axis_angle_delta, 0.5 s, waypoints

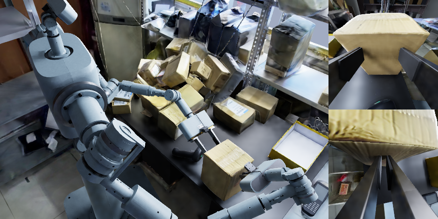R 496 -482 178, 9 52 -85, 98 9 16, 8. L 480 -298 168, 9 -91 -40, -100 -10 0, 72. Camera -76 -810 1089, 37 63 -68, 86 -50 0

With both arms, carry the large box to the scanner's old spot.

right position: 0.2 -0.9 -1.2; rotation: -0.95 0.29 -0.12 0.2; gripper: 0.7
left position: 0.1 -0.8 -1.1; rotation: -0.11 0.90 0.42 0.4; gripper: 7.1
